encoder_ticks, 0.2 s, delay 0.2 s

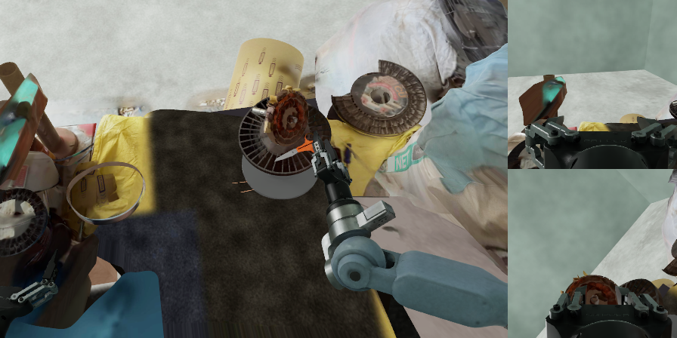R joints -171 -27 123 121 112 46 44, 614 -220 229, 99 -1 -13, -11 -64 -76, 42. L joints 121 -36 -111 -138 -89 34 -2, 423 350 340, 94 -21 -27, -22 -97 0, 104. Camera 110 14 1106, 46 -8 -88, -16 -99 0
98,1737,3452,3429,3320,2577,2551,42,3430,1643,788,474,1030,2434,2026,104

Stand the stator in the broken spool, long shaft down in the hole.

127,1713,3394,3368,3374,2575,2439,34,3430,1643,788,474,1030,2434,2026,104
